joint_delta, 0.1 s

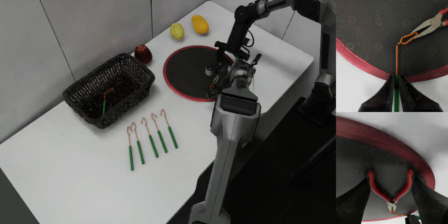R joints -3 118 -70 23 53 63, 351 -259 20, -6 34 -94, -99 -17 1, 61. L joints -62 132 -98 19 50 -50, 278 -115 23, 30 -10 -95, -33 -94 -1, 7. Camera -14 451 839, 38 -39 -84, -71 -71 1

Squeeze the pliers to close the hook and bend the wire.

R500500500500500501513 L503495506501498502493
